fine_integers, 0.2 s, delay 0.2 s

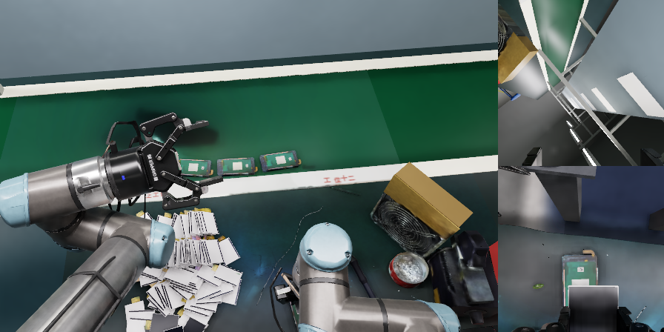R 256 -160 127, 0 0 -100, -11 99 0, 44. L 422 -5 472, 21 -98 0, 75 16 64, 88. Camera 63 -22 1000, 52 -5 -85, -10 -99 0
25619,-16048,12720,1755,-31364,-14,4448,42151,-533,47221,13706,8197,-5185,8751

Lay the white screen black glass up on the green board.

26232,-16771,6651,1758,-31368,-10,2935,42169,-546,47214,13707,8197,-5183,8713
